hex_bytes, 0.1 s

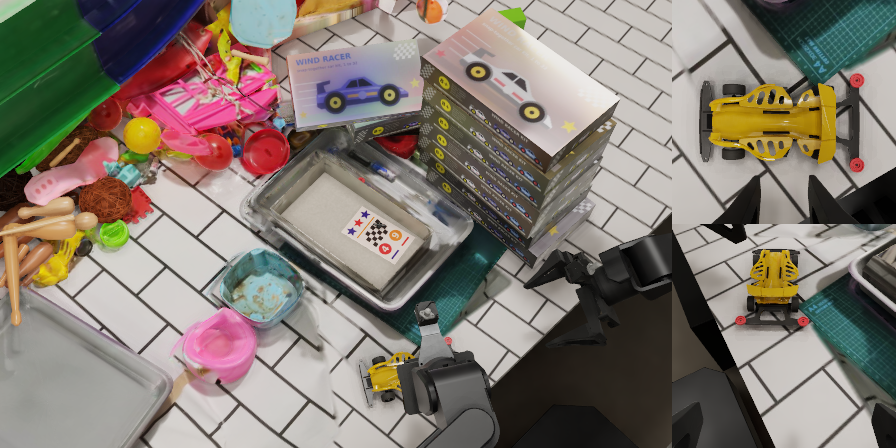R 300 1045 466, -80 57 -17, -22 0 98, 92. L 124 1054 374, -10 90 43, 98 1 21, 26. Camera 1151, 0 86 51, 100 0 0

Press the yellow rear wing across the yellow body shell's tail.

80080080080080080011A7FE8077FC7FC7F8805BA8
